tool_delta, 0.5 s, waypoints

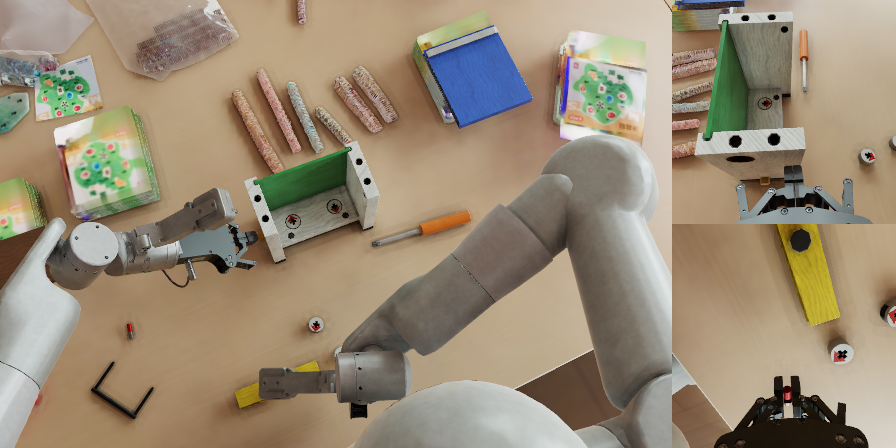R 27 1072 45, -7 100 -2, -5 2 100, 7. L -131 963 262, 72 64 28, 36 -1 -93, 0. Camera 1126, 0 96 28, 100 0 0

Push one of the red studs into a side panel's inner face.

R516556470510545547493 L500500500500500500500
